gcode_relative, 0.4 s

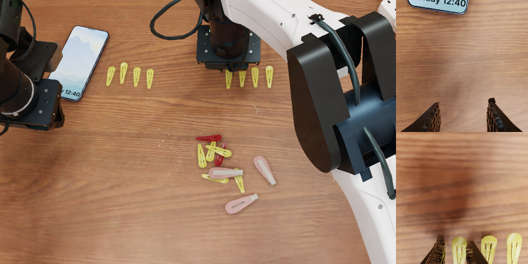R 458 -9 18, 17 0 -99, 1 -100 0, 19. L 298 263 98, 16 0 -99, -8 -100 -1, 36. Camera -6 -24 699, 44 8 -90, 7 -100 -6

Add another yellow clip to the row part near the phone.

T1 G91 G1 X-12.2 Y-18.2 Z17.4 A0.2 B-0.6 C2.0 S18.1
T2 G91 G1 X-1.4 Y-34.9 Z-6.9 A0.1 B-0.3 C-15.9 S35.8
